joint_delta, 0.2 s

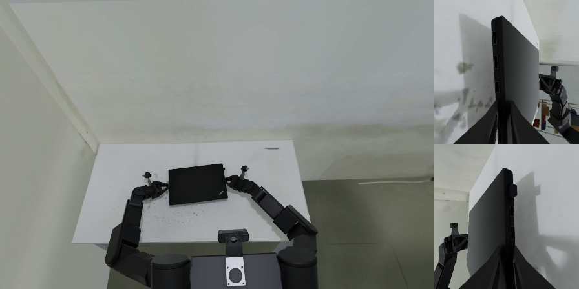R joints -32 21 48 -80 -102 -16 26, 512 -5 53, 48 76 -43, 2 -50 -87, 15. L joints 25 -42 -27 61 111 -13 -61, 489 308 53, 42 -81 -41, 0 -45 89, 15. Camera -99 44 1322, 56 -1 -83, -3 -100 -1

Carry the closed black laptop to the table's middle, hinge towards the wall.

R505450504495507495464485 L574544489366496418434485
